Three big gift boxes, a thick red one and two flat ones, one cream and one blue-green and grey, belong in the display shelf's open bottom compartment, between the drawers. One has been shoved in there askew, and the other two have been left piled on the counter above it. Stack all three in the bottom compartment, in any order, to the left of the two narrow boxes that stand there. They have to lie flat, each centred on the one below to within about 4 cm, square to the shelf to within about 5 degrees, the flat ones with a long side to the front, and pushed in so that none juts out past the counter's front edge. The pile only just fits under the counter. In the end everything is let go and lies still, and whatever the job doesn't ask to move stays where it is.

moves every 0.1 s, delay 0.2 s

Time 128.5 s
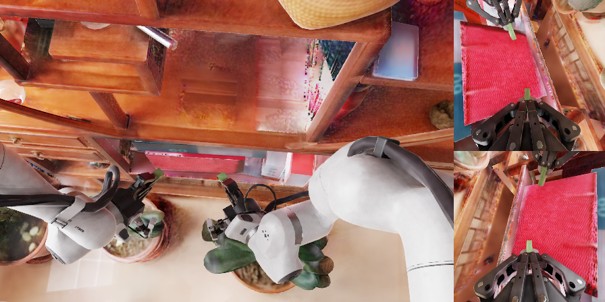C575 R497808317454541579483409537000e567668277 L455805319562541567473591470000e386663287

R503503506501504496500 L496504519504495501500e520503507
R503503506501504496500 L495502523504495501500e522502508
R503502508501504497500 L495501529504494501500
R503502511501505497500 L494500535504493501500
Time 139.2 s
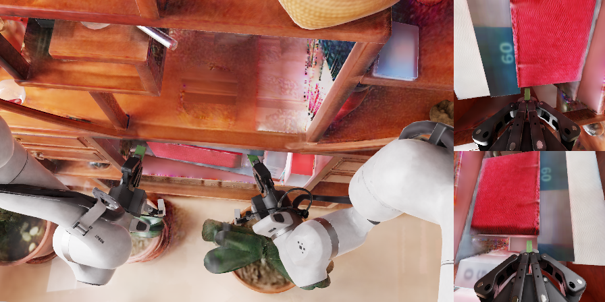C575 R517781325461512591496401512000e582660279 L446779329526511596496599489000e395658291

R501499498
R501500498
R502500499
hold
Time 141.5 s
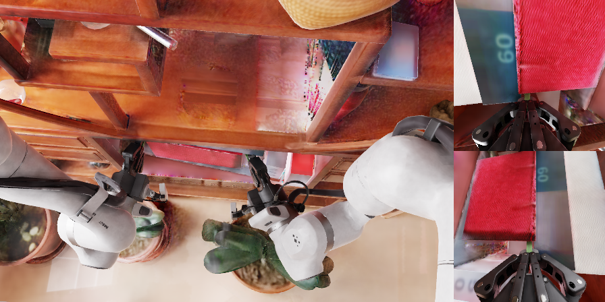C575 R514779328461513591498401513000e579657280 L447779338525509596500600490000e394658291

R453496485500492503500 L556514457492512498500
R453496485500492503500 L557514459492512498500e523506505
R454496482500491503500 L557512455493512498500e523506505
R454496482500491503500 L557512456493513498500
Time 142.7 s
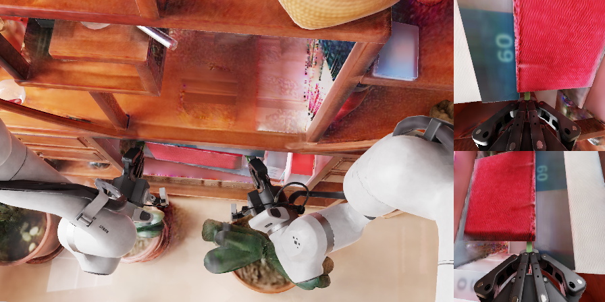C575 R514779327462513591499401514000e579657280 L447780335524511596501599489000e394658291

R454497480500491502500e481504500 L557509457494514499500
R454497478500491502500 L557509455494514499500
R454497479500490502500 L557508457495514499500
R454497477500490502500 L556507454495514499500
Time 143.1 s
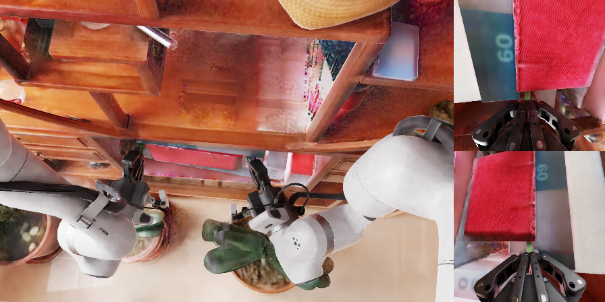C575 R514779326462513592499401514000e579657280 L447780333524511596502599488000e394659291

R454497478501490502500 L556507456495514499500e528505507
R454497476501490502500 L556506454495514499500e528506507
R454498475500490502500 L556505452496514499500
R454498475500490502500 L556505455496514499500
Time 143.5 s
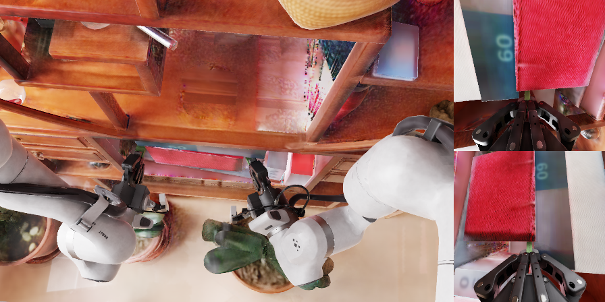C575 R515779325463514592499401514000e579657280 L447780330524512596502599487000e394659291

R456498478501490502500 L553504461496513499500
R458498481501491501500 L551503467497513499500
R467499487502492500500 L541502475498511501500
R475500491502494499500 L532500481499510502500
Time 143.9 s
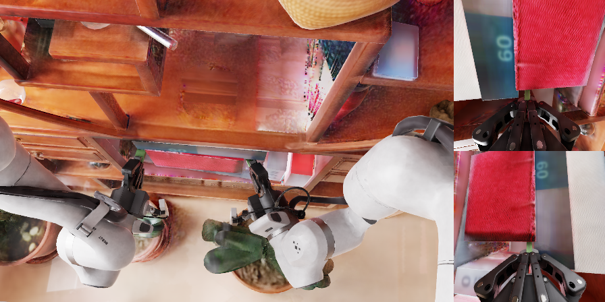C575 R515780324463514592500401515000e579657280 L447780328524512596502599487000e395660291

R476500491502494499500 L531500482499509502500
R482500495502495499500 L525498487500508503500
R487500498503496498500 L520497491500507503500
R490500500503497498500 L515496494501506504500
R493500502503497497500 L512495496501505504500
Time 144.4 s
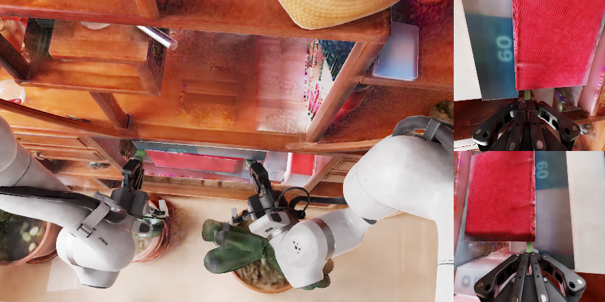C575 R515780324463514592499401515000e579657280 L447780328524512596501599488000e395660291

R495500503503498497500 L510495498502505504500
R498500504503498497500 L507495498502504503500
R501501504503498497500 L504495499501504503500
R504502504503499497500e507504498 L501496500501504503500
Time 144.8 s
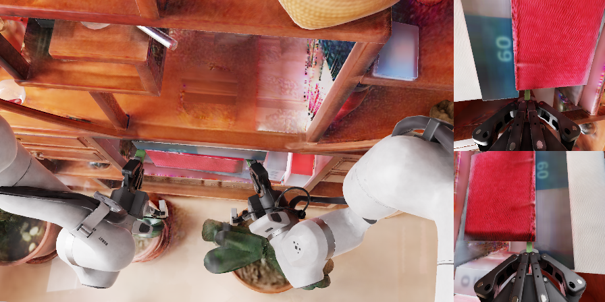C575 R515779324462514592499401514000e579657280 L447780328524511596500599488000e395660291

R505502504503499498500e509505498 L498496500501503503500e497495501
R504501503502499498500 L498495501501503503500e497495501
R502501502502499498500 L500495501501503503500
R500501502502499498500 L501495501501503503500
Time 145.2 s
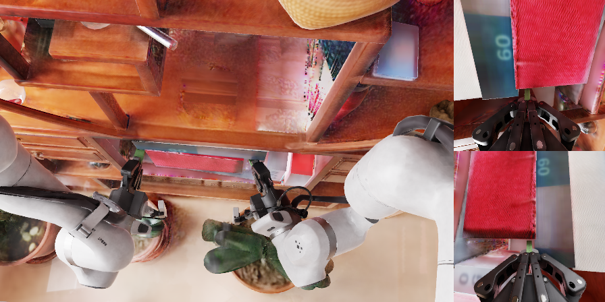C575 R517780325463514592498401514000e579657280 L446780328524512596499599488000e395660291

R498501501502498498500 L502495500501503503500
R498501501502498498500 L502495500501503503500
R498501501502498499500 L502496500501503502500
R498501501 L502496500501503502500
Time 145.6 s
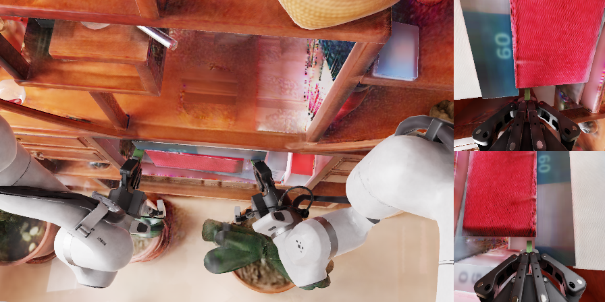C575 R517780325463514592497401513000e580657280 L445780328524511596499599489000e395659291

R498502501 L502496500501503502500
R498502501 L501497499
R498502501 L501498499
R498502501
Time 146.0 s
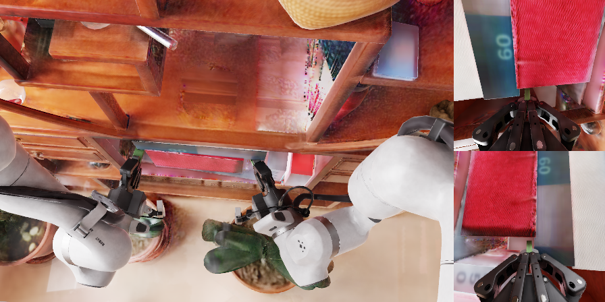C575 R517779325462513591496401512000e581658279 L446779328526510596497599490000e395659291

R498502501
R498502500
R499502499
hold
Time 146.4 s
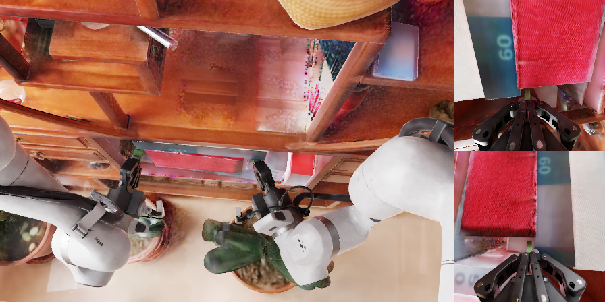C575 R517780326462512592496401511000e581658279 L446779328527510596496599490000e395659291

hold
hold
hold
hold
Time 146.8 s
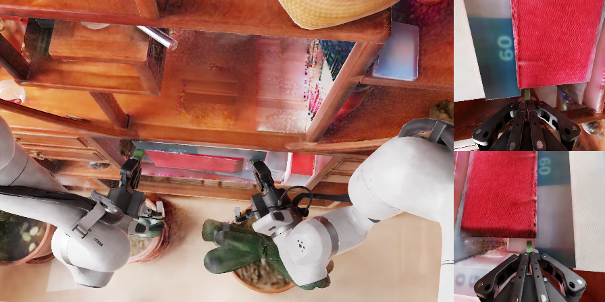C575 R517780325462512592497401512000e581659279 L446779328527511596496599490000e395658291

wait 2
R500500501 L499501505
R499500502 L497501510
R498500504 L499501513
R496500506 L502501516
R494499505 L506501513
R492499504 L509502509
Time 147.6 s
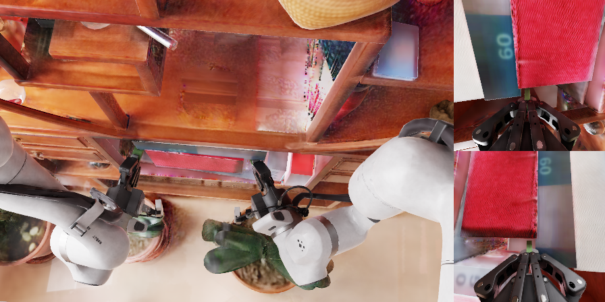C575 R517780326462512592497401512000e581659279 L445779330527511596495599490000e394657291

R482498497500498501500 L520505498498501497500
R472497492499496502500 L530508489497504496500
R469497490499495503500 L534509486496505496500
R460498482498493503500 L544514475494507495500
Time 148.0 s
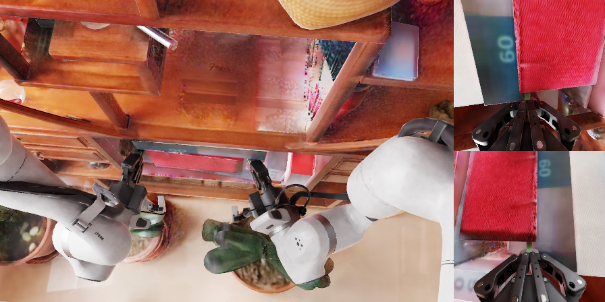C575 R515780326461512591497401512000e581659279 L447778331528511595496599490000e395657291

R451499475497491504500 L554518464492509494500
R446500470496490504500 L560521458490510494500
R446500470497490504500 L560521458491510494500
R446499470497490504500 L560521458491510495500
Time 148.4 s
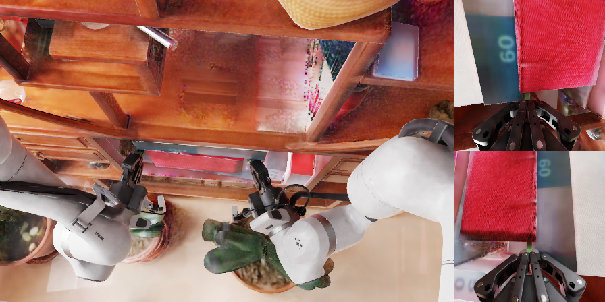C575 R515780326462513592497401512000e582659279 L447778331528511595498599489000e394657291

R446499471497489504500 L560521459492511495500
R446499471497489503500 L560520460492511495500
R446499471497489503500 L560520460492511495500
R446499471497489503500 L560520461492511495500
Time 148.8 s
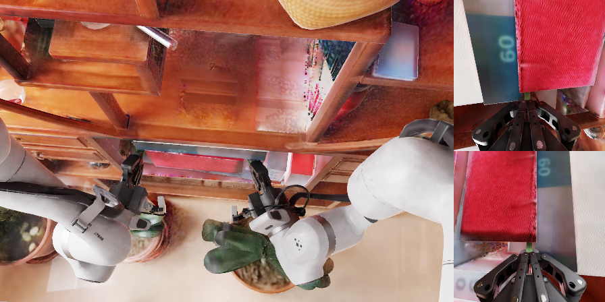C575 R515780326462513592498401513001e582659279 L447778330527512595499599488000e394657291

R446499471497489503500e469500503 L560520461492511495500
R446499471497489503500e468499503 L560520461492511496500
R446499471497489503500 L560520461492511496500e531515504
R446499471497489503500 L560520461492511496500e531515505
R446499471497489503500 L560520461492511496500
R446499471497489503500 L560520461492511496500
R446499471497489503500 L560520462493511496500
R500500500500500500500 L500500500500500500500
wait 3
R501499500501500499500 L498501501501500501500
R503498501501499499500 L496502503502500502500
R504496502 L495502504502499502500
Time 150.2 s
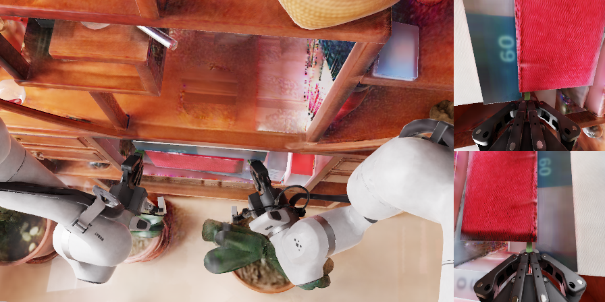C575 R515780326463513592497401513001e581659279 L447778330527513595498599487000e394657291

R503495503 L497502507502499502500
R502494505 L499502510
R502494505 L500502510e500505499
R502495504e501496501 L500502508e500505498
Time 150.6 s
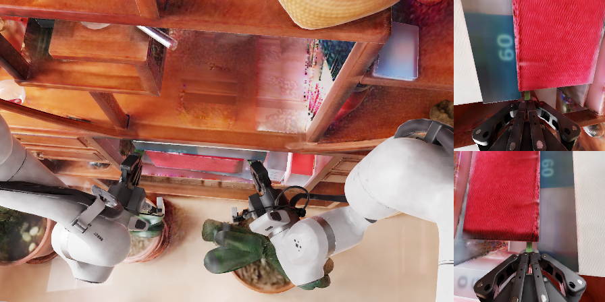C575 R515781326462513592496401512001e580659279 L446779330528512595497599488000e395656292

R502495503e501497501 L501503506
R502495502 L501503505
R502495502 L501503504
R502495502 L501503504
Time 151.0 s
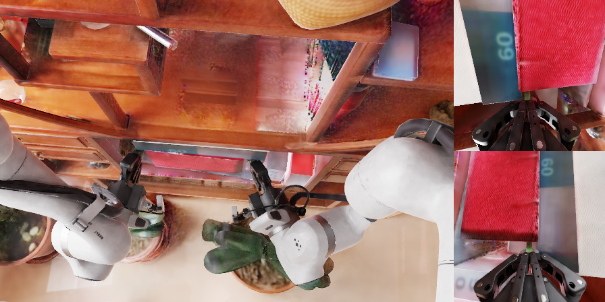C575 R515781326462513592496401512001e580659279 L446778331527512595496599489000e395656292

R502496502 L501503503
R502496501 L500504502
R502496501 L500503501
R502496501 L499503501
R502497501 L499503500
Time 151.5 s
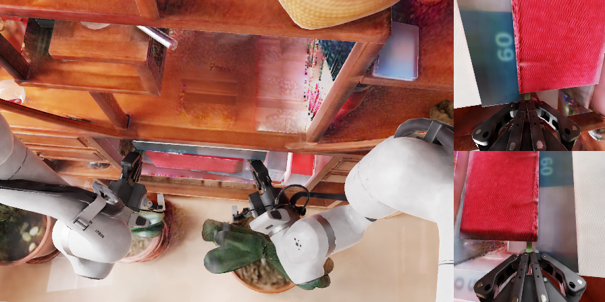C575 R515780326462513592496401512001e580659279 L447778332528511595496599489000e395656292

R501497501 L498503499
R501498501 L498502499
R501498502 L498501499
R501499502
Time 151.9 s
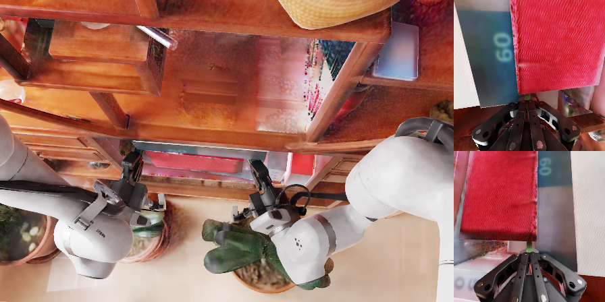C575 R515780326462513591497401513000e580658279 L447779332527511596496599489000e395657291

R501499502
R501499502
R501499502
R501499502
R501499502
R501499502
R501499502
R492498499501499500500 L511500495500501499500
R483497496502497501500 L522500491499503498500
R472496489501495502500 L533504482497505496500
R461496483500493503500 L542507474495508496500
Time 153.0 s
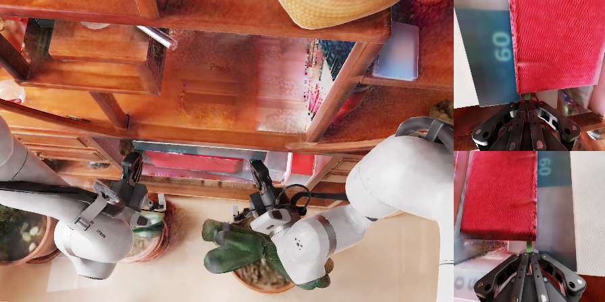C575 R515780326461513591497401512000e580658279 L447779332526511596497599489000e395658291

R452497477499491504500 L554510465494510494500
R450496476499491504500 L556511463493511494500
R451497470499491503500 L557510455494511494500
R451497470499491503500 L557510455494512494500
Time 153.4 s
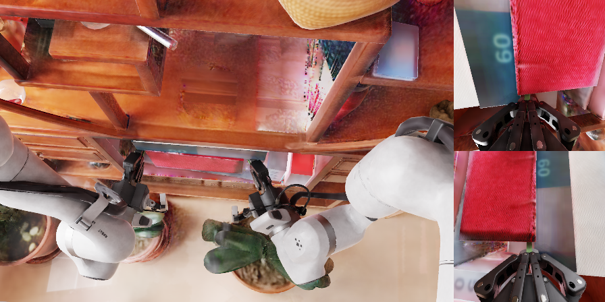C575 R515780326461513591498401513000e580658279 L447779332525512596497599489000e395658291

R451497470500491503500 L557510456494512495500
R451497470500491503500 L557509458494512495500
R452497465500491503500 L559508451494513495500
R452497465500491503500e477505500 L559508452494513495500e526510505
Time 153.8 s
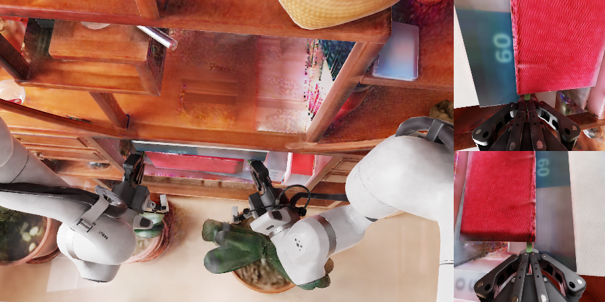C575 R515780326461513591498401513000e580658279 L447780331524512596498599488000e394659291

R452497466500490503500e477505500 L559508453494513495500e527509505
R451497467500490502500 L558507457495514496500
R451497465500490502500 L558506456496514496500
R451497466500490502500 L557506458496514496500
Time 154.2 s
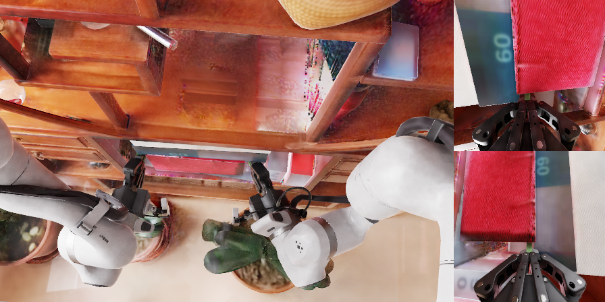C575 R516780324462513591499401513000e580658279 L448780328523513596499599487000e394659291

R451497466500490502500 L557506458496514496500
R452497462500490502500 L558505453496514496500
R452497463500490502500 L558505455496514496500
R452497463500490502500 L558505456496515496500
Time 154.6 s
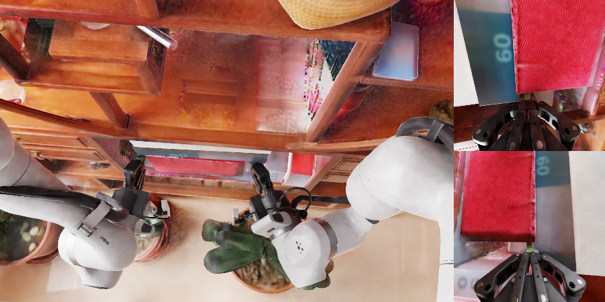C575 R516779324462513591499401513000e580658279 L448780327523513597500599487000e394660291

R453498465500490502500 L555504460496514497500
R455498466500491502500 L553503463497514497500
R465498472501493501500 L542501471498512499500
R474499478501494500500 L533499477500510500500
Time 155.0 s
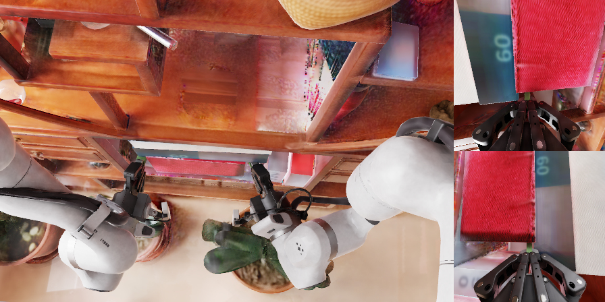C575 R516779324462513592499401513000e580658279 L448780326523513597500599487000e395660290

R475499478502494499500 L532499478500510500500
R481499483502496499500 L525497483501508500500
R486498486503497498500 L519496488501507500500
R491498489503498498500 L514495491502506500500
R494498491503498497500 L511494494502505501500
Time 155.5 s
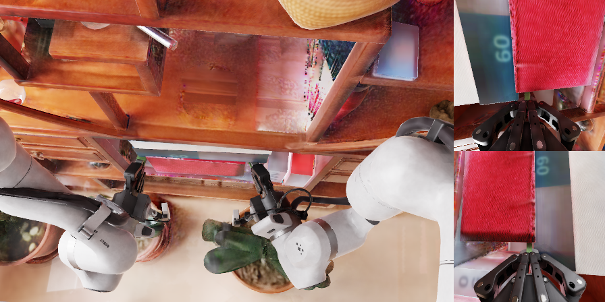C575 R516779324462513592499401513000e580658279 L448780326523513596498599487000e395660290

R495498491503499497500 L510494495502505500500
R498499491503499497500 L506494495502505500500
R501499491503499497500 L503494495502504500500
R503499491503499497500 L500494495502504500500
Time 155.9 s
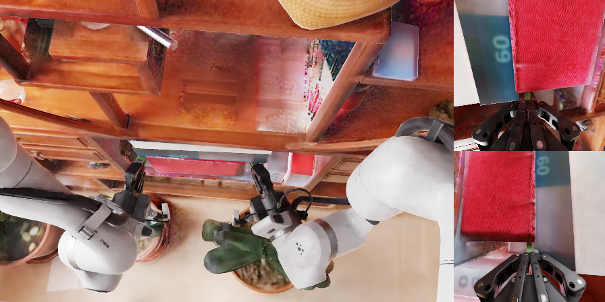C575 R516779324462513592498401513000e581658279 L448780326523513596497599488000e395660290

R505499491503499497500 L497493496502504500500
R505499491503499497500 L495493497503503500500
R503499490502499498500 L495492497503503500500
R500499490e503503499 L497492498502503499500
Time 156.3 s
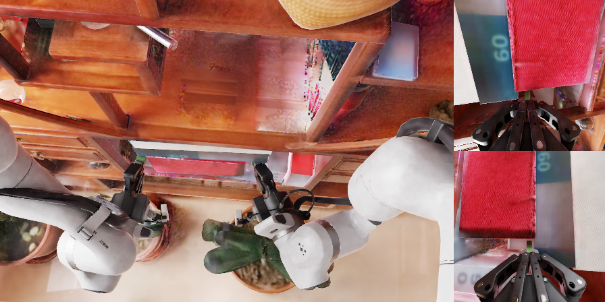C575 R519780324463512592497401512000e581658279 L446781325523513596496599488000e395660290

R497499489e503503499 L500492498502504499500
R497499489 L501492498502504499500
R497500489 L502492498502504499500
R496500489 L502491499502504499500
